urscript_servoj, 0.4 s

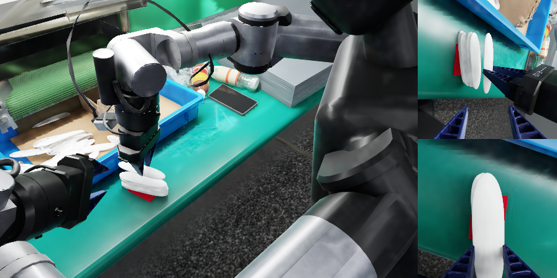R joints -108 -9 71 -43 -87 87 -34, 445 84 85, 16 1 -99, 5 -100 0, 30. L joints -53 75 -33 -75 131 77 75, 441 211 170, 17 -78 -60, 8 -60 80, 44. Camera 88 496 625, 31 -69 -65, -91 -41 0
servoj([-1.8820, -0.1550, 1.2365, -0.7516, -1.5255, 1.5247, -0.5858]) # right
rq_move(182) # right
servoj([-0.9184, 1.3133, -0.5684, -1.3130, 2.2949, 1.3389, 1.3037]) # left
rq_move(147) # left

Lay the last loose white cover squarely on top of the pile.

servoj([-1.8608, -0.1514, 1.2460, -0.7522, -1.5177, 1.5034, -0.6676]) # right
rq_move(210) # right
servoj([-0.8861, 1.2896, -0.5405, -1.2337, 2.3524, 1.3850, 1.3819]) # left
rq_move(146) # left
